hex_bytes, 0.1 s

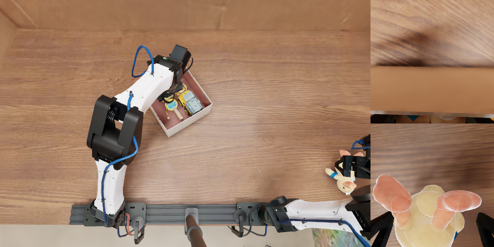R 580 734 89, 1 99 16, 100 0 -8, 92. L -67 749 376, -18 95 24, 84 2 54, 50. Camera 791, 2 95 31, 100 -2 0

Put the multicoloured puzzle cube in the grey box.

8037F9800800800800015800800800800800800A49
